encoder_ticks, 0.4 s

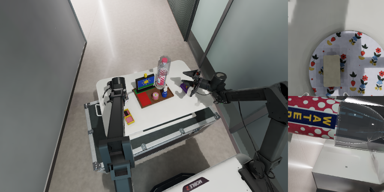R joints -1 118 62 51 -36 -102, 545 -210 139, 81 58 -10, 0 16 99, 74. L joints -13 139 124 -41 -11 -16, 596 200 59, 55 6 -83, 11 -99 0, 29. Camera 142 209 709, 52 -20 -83, -37 -93 0
2032,3393,2754,2629,1636,893,74,1898,3627,3461,1579,1922,1870,29

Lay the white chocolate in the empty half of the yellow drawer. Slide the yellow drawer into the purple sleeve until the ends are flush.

2045,3361,2700,2619,1722,1091,74,1898,3627,3461,1579,1922,1870,30
